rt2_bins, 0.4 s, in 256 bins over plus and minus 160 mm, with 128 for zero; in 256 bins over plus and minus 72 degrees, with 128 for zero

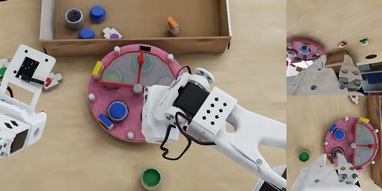R 134 -23 76, 23 26 -94, 97 -13 20, 15. L 144 132 87, 51 -24 -83, 46 89 2, 31. Camera -120 -2 700, 42 -3 -91, -4 -100 1

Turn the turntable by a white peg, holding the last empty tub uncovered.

0 162 180 121 128 128 132 215 128 128 128 128 128 128 187
